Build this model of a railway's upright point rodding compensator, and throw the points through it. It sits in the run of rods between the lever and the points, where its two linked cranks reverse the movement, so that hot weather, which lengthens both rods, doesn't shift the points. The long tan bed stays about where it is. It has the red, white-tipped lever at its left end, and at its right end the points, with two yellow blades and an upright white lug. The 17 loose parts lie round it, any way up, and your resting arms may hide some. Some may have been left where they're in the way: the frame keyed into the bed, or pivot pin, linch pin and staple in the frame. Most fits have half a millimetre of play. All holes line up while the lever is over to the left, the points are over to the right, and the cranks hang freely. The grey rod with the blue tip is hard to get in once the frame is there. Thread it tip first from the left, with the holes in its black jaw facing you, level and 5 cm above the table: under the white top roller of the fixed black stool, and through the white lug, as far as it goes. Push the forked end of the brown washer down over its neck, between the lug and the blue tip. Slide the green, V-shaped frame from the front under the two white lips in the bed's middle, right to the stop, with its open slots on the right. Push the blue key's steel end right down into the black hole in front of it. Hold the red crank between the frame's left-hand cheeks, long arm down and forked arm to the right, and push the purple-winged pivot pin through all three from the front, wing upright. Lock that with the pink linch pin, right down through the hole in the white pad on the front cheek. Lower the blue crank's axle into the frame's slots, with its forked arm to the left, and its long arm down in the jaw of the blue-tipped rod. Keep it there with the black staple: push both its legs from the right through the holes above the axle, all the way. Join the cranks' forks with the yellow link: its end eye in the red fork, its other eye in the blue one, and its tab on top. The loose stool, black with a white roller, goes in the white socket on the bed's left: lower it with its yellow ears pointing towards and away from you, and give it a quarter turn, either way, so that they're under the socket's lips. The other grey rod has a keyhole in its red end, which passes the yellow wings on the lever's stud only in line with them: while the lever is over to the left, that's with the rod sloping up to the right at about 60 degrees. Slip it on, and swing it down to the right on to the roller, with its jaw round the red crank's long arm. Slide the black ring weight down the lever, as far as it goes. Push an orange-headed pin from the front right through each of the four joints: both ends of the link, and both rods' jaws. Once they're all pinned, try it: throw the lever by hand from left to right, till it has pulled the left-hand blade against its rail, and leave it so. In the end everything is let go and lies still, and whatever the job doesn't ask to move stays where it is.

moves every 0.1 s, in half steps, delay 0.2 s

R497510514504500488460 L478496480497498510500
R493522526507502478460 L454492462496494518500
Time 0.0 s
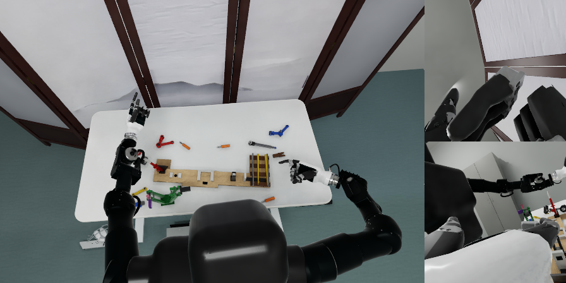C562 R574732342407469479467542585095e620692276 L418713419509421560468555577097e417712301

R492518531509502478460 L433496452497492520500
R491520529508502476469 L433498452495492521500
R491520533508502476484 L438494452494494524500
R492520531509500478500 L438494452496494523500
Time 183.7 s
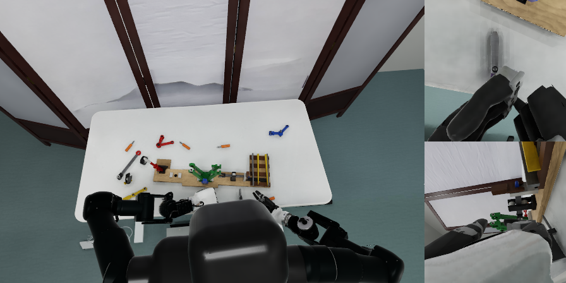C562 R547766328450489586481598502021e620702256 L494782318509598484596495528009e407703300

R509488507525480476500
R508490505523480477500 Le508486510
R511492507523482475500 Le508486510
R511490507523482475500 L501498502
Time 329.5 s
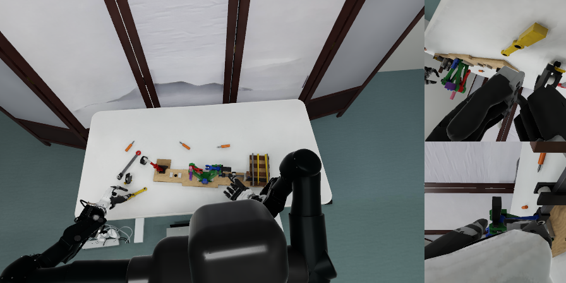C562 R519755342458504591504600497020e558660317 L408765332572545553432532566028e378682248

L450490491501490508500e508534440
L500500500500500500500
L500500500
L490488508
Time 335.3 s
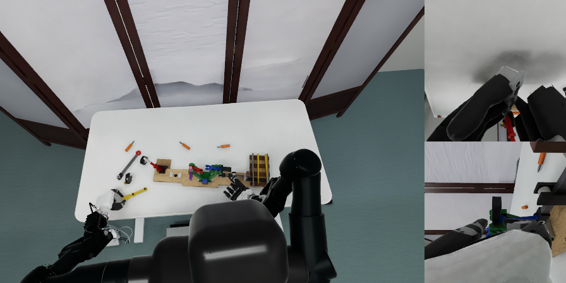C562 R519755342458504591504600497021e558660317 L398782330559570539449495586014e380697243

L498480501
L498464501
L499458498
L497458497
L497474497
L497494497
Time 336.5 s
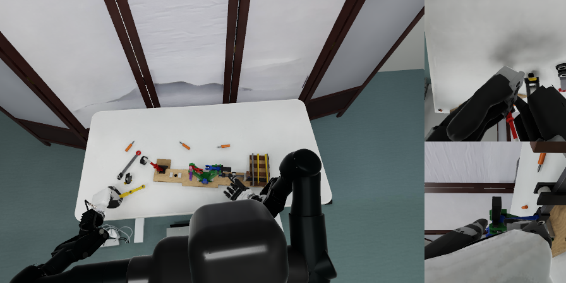C562 R519755342458504591504600497021e558660317 L400774330560570538451495587014e378690243

L525512482500520500491
L516508490500512500491
L504514494
L501520497
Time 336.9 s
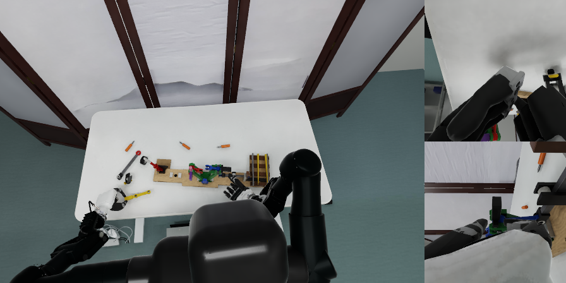C562 R519755342458504591504600497021e558660317 L404775327564570531462494592014e378690243

L502514499
L503510501
L503512501
L503514501
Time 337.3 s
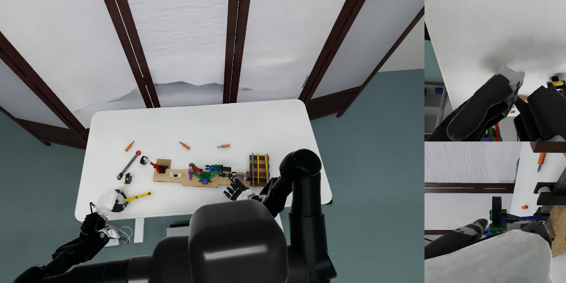C562 R519755342458504591504600497021e558660317 L404778327564570530463494593014e379692242

L503514501
L503514501
L503514501
L503508501
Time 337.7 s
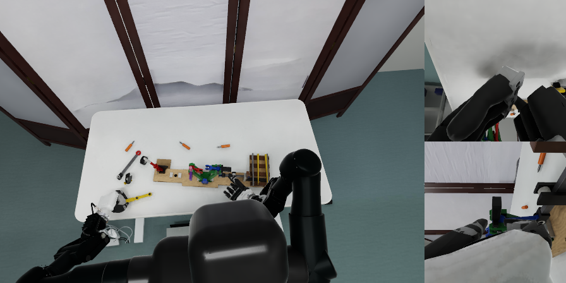C562 R519755342458504591504600497021e558660317 L404781327564570530463494593014e379694242

L504502501
hold
hold
hold
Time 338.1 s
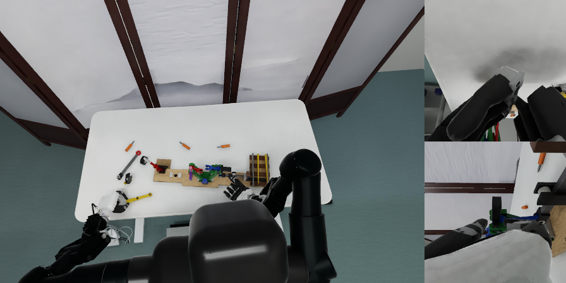C562 R519755342458504591504600497021e558660317 L404782327564570530463494593014e379696242

L499498503500500500523
L494496502500500500523
L494496502500500500512
L494498502
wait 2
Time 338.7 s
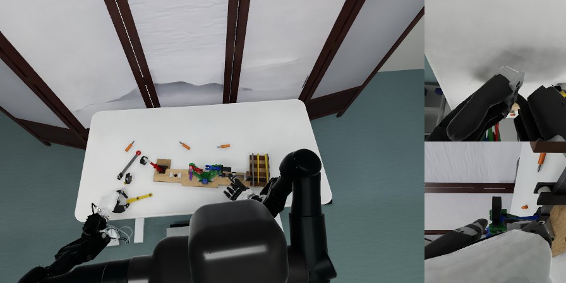C562 R519755342458504591504600497021e558660317 L404782327564570530463494593025e379695242

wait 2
L498488501
L500478500
L499460498
L499448496
L499470496494504517505
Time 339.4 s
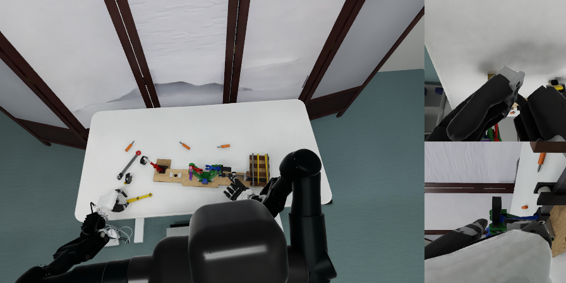C562 R519755342458504591504600497021e558660317 L404778327565570530463494593025e379693243

L501498496488506530505
L509502501488508532500
L512500504488510532500
L512498504494506517500
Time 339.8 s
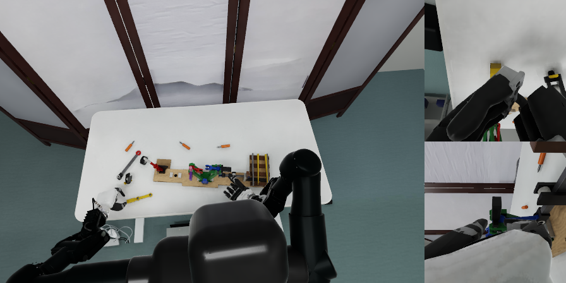C562 R519755342458504591504600497021e558660317 L403774326554581524466495594027e378687244

L511496507
L504502501
L504502499
hold
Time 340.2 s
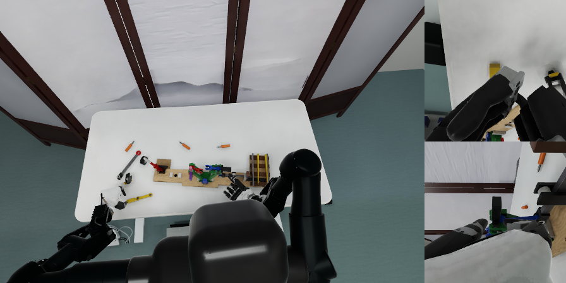C562 R519755342458504591504600497021e558660317 L405774327546587519469495595027e378689246

hold
L500512500
L496522501500502500500
L498524501
L500522500
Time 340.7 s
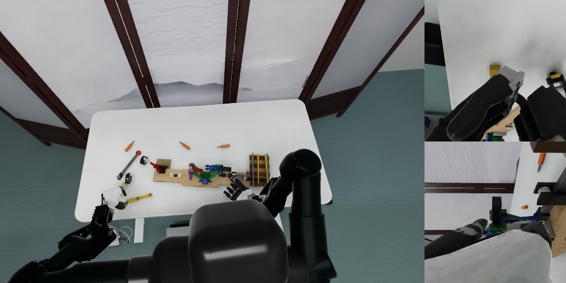C562 R519755342458504591504600497021e558660317 L404776327546587519470495595027e378691246

L501520502
L501516502
L501512502
L501512502
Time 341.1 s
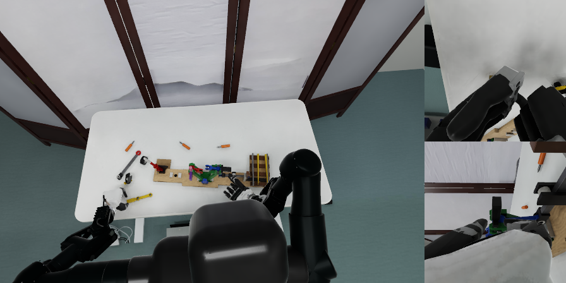C562 R519755342458504591504600497021e558660317 L404780327546587519470495595027e379694246

L501514502
L501514502
L501506502
hold
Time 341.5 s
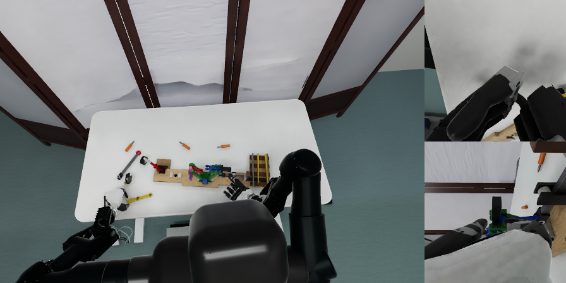C562 R519755342458504591504600497021e558660317 L404783327546587519470495595027e379696246

hold
hold
L500500500502500499469
L500502500500500500469
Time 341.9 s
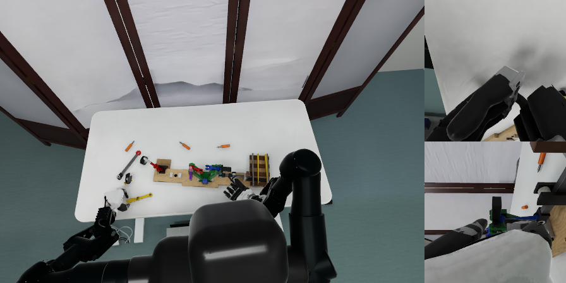C562 R519755342458504591504600497021e558660317 L404783327546587519470495595028e379697246

L499504498498500501495
L498506494
L500506494
L500506494
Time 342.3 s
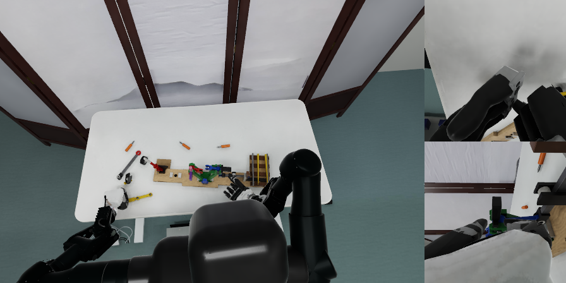C562 R519755342458504591504600497021e558660317 L404783328546587520471494595000e379696246

L498506494
L498506494
L500506494
L500506494
L498506494
L498506494
L500506494
L500506494
L498506494
L498506494
L500506494
L500488494
L500470494
L495458498
L495458498
L495476498
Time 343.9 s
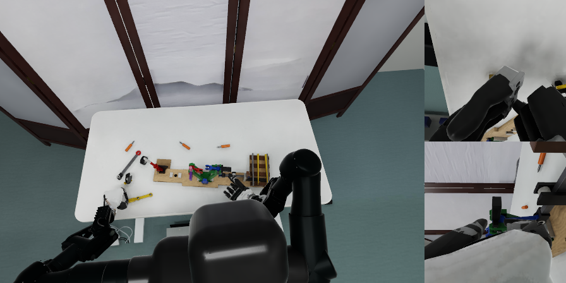C562 R519755342458504591504600497021e558660317 L405779327546587519470495595000e379694246

L495492498
hold
hold
hold
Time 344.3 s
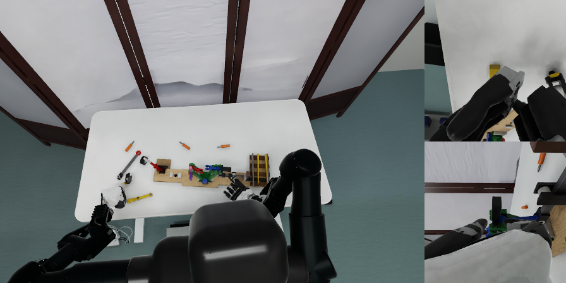C562 R519755342458504591504600497022e558660317 L404775327546587519470495595000e378689246

hold
L501500502500500500534
L503500501500502500534
L503500501502502499519
L501500502502500499505
hold
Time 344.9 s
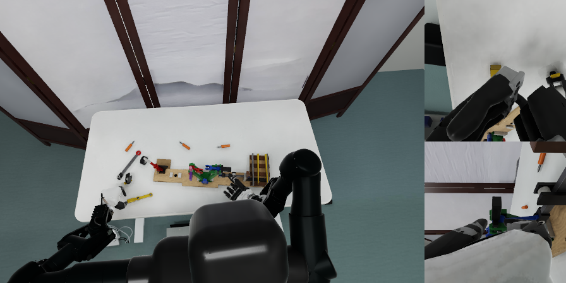C562 R519755342458504591504600497022e558660317 L405775327546587519471495596027e378689245

hold
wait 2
L500510500
L500520500
L502524499
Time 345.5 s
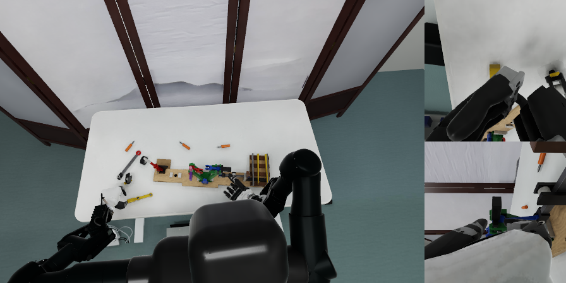C562 R519755342458504591504600497022e558660317 L404775327546587519471494595027e378690245

L503522501
L503518503
L503516503
L503512503
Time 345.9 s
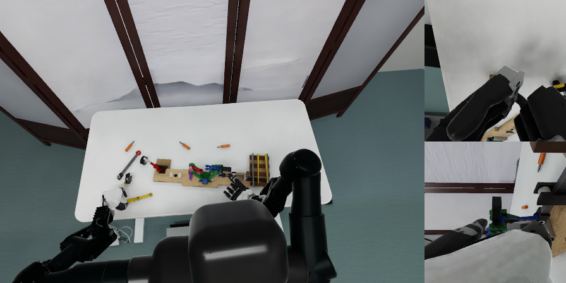C562 R519755342458504591504600497022e558660317 L404779327546587519470495595027e379694245

L503512501
L503512503
L503512501
L503506503
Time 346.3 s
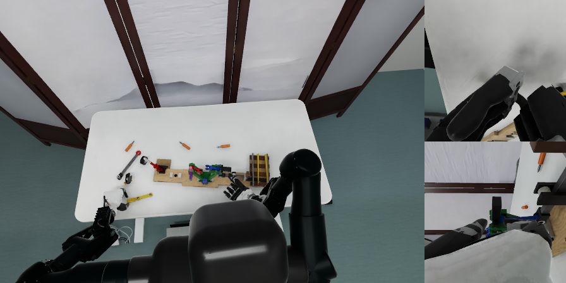C562 R519755342458504591504600497022e558660317 L404782327546587519470495595027e379696245

hold
hold
hold
L502500499500502500469
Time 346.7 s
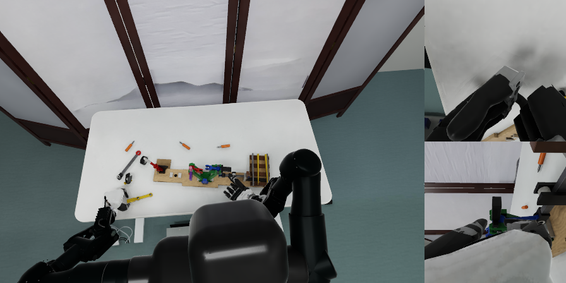C562 R519755342458504591504600497022e558660317 L404784327546587519470495595027e379697246

L502500499498502501469
L500500500498502501491
L500500500500500500491
L499500498500500500491
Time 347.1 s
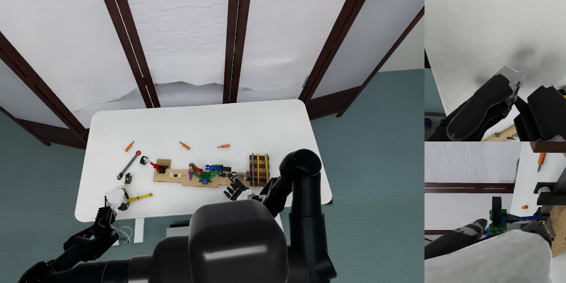C562 R519755342458504591504600497022e558660317 L405783328546587519471495596014e379697246

hold
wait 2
L500484500
L500466500
L497454503
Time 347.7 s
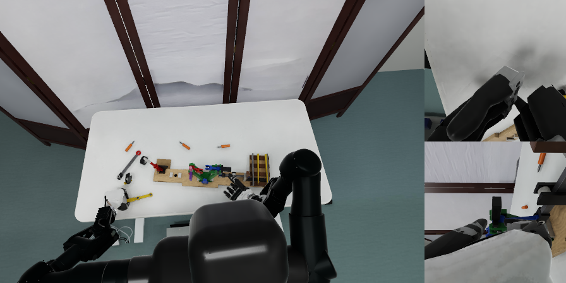C562 R519755342458504591504600497022e558660317 L405783327547587518471495596014e379696246

L498456501
L498474501
L496490499
hold
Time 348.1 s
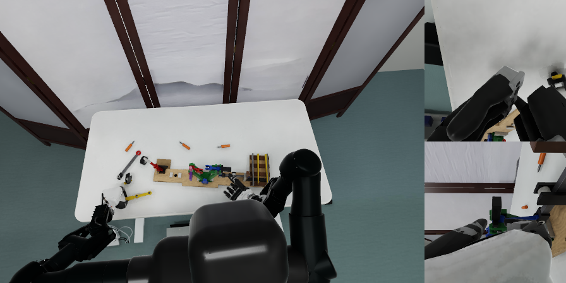C562 R519755342458504591504600497022e558660317 L405775327547587518472495596014e378691246

hold
L501498504
L501498504
hold
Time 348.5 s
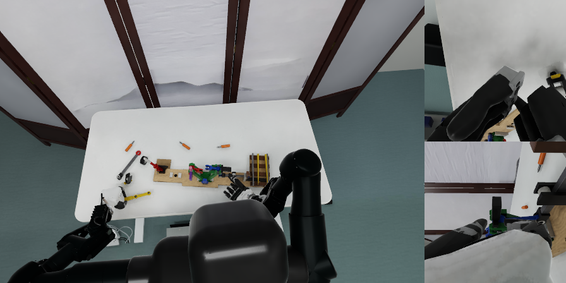C562 R519755342458504591504600497022e559659317 L404775327546587518471495596014e378689245

hold
R530492500507490491505
R559484499513480483505
R541486502509488488500
R530488502509486490500
R542490497515478482500
R548492497518476479500e480494497
